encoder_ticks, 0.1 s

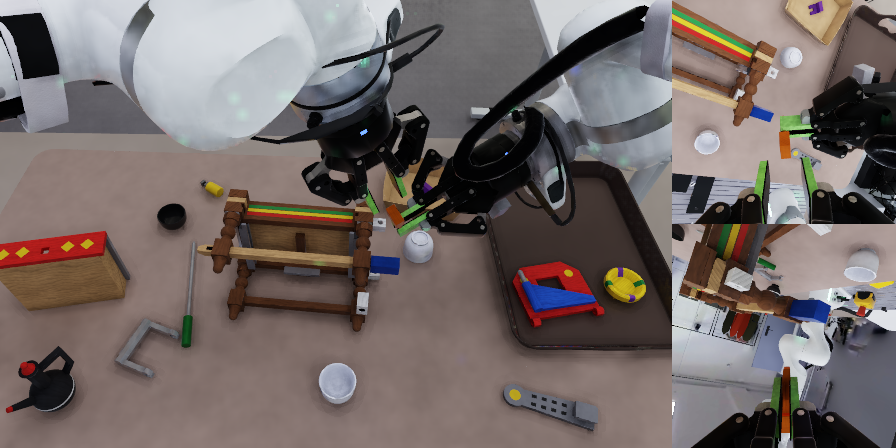R joints 21 2 -14 -119 62 85 34, 428 -127 231, -41 85 -34, -80 -51 -32, 10. L joints -48 -1 -2 -100 -5 119 -72, 403 -94 315, 15 -31 -94, 40 -85 34, 33. Camera 12 -52 743, 63 2 -78, 3 -100 0
2282,2074,1884,692,2759,3017,2437,10,1502,2034,2023,906,1988,3402,1233,33

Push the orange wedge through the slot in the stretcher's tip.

2282,2073,1884,692,2760,3016,2436,0,1500,2037,2024,907,1988,3403,1232,34
